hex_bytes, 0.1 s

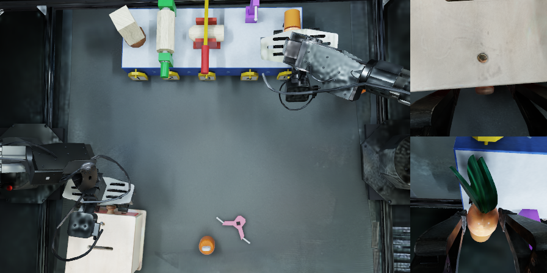R 153 753 286, 6 89 46, -100 7 -1, 38. L -276 812 -109, -5 82 -57, -100 0 8, 57. Camera 868, -6 99 8, 100 6 0

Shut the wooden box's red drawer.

7F980F7FD7F67F57F58D18047FD8018008008000F0
